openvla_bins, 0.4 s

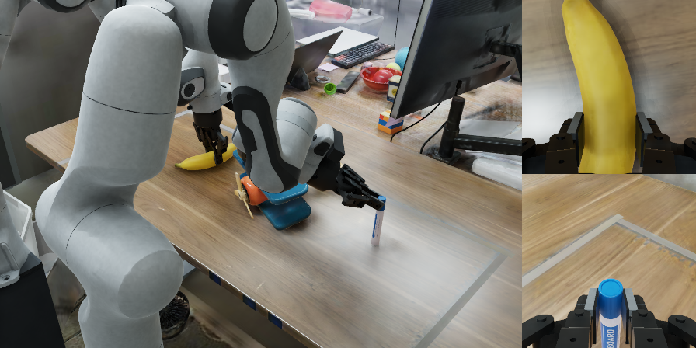R 238 54 1179, 86 45 23, -5 52 -85, 16. L -128 -52 1516, 8 80 60, 62 43 -65, 33. Camera 800, 0 -84 -54

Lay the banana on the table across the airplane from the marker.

128 128 128 128 128 128 1 128 128 128 128 129 127 1
